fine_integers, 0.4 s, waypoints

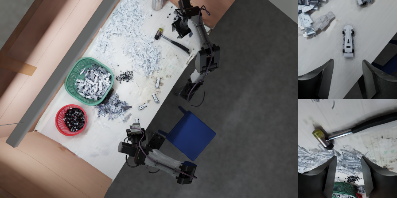R 260 -432 124, 8 -5 -100, -92 38 -9, 45. L 147 189 48, 44 -58 -69, -79 -61 1, 53. Camera 156 35 1294, 3 -4 -100, -84 -54 0
26045,-43190,12375,-17282,25782,-1342,4519,14724,18860,4782,23368,-11386,9922,5279

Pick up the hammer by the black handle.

24843,-42192,10249,-11921,28780,1612,4450,14874,18519,5270,23052,-11502,10196,5200
